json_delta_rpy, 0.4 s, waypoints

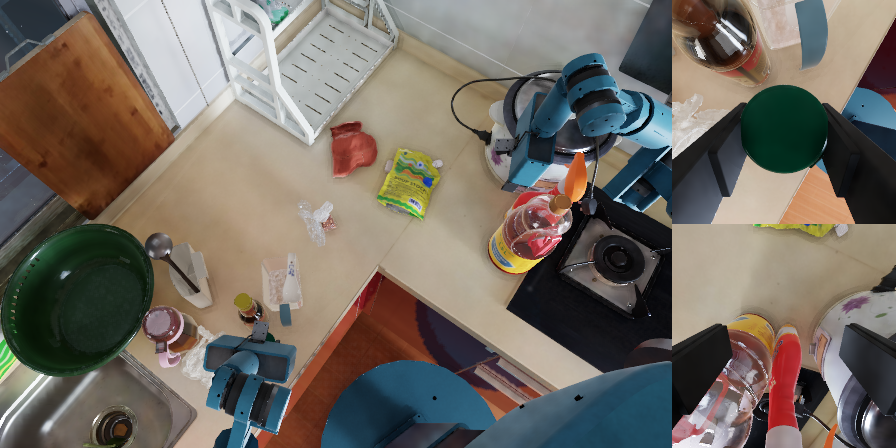R 394 -415 230, 1 -1 -100, 64 -77 1, 72. L 402 176 110, 24 -23 -94, -68 -73 0, 39. Camera 207 139 1074, 32 -22 -92, -56 -83 0

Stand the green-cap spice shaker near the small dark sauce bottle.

{"right": {"position": {"x": -1.2, "y": -2.2, "z": -1.9}, "rotation": {"roll": 0.0, "pitch": 0.0, "yaw": -0.1}}, "left": {"position": {"x": -1.7, "y": 1.1, "z": -6.0}, "rotation": {"roll": 0.1, "pitch": 0.0, "yaw": 0.0}, "grip": 0.48}}
